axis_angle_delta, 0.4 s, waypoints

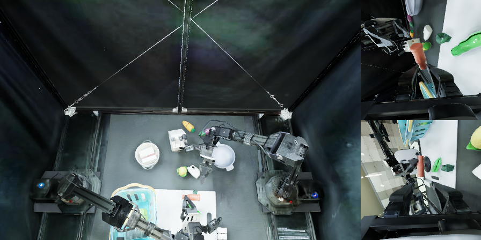R 21 -94 154, -88 28 -39, 36 -15 -92, 47. L -51 -21 125, 91 10 -41, -42 8 -91, 19. Camera -217 43 1210, 45 -4 -89, 0 -100 4

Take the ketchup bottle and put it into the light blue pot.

right position: -1.6 1.7 0.6; rotation: 0.43 0.85 0.30 10.0; gripper: 4.8
left position: 1.7 -1.3 2.6; rotation: -0.18 -0.87 -0.46 12.0; gripper: 0.8
